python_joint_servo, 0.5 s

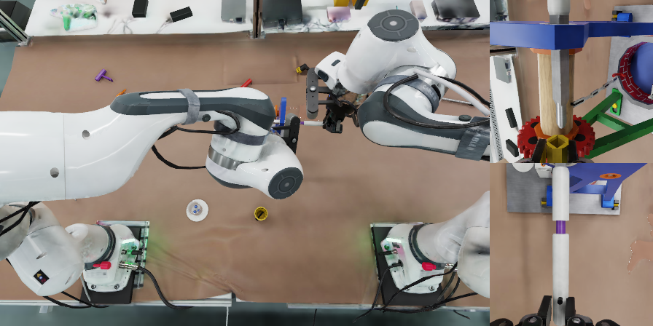R joints 57 -18 -10 -134 -8 119 -34, 333 -200 293, 5 0 -100, 100 -8 5, 13. L joints -44 8 -28 -117 59 113 -16, 351 31 284, 74 17 -65, -67 5 -74, 18. Camera -10 28 930, 33 2 -94, 0 -100 -3
right.servo_j([0.988, -0.308, -0.178, -2.339, -0.136, 2.079, -0.600])
right.gripper.move(0.013)
left.servo_j([-0.775, 0.141, -0.487, -2.048, 1.031, 1.970, -0.272])
left.gripper.move(0.018)

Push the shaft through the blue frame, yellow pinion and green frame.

right.servo_j([0.992, -0.304, -0.178, -2.344, -0.139, 2.097, -0.579])
right.gripper.move(0.000)
left.gripper.move(0.000)
